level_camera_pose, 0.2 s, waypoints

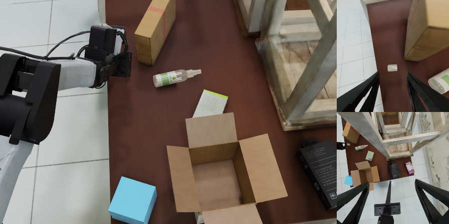R 360 354 273, 1 88 48, 100 0 -2, 98. L -156 779 634, 12 70 71, 99 0 -16, 56. Camera 850, -1 86 51, 100 1 0
R590589318501588548600500498098 L461695408512570571599500484056

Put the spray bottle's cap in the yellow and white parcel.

L461701411510570571599500486056
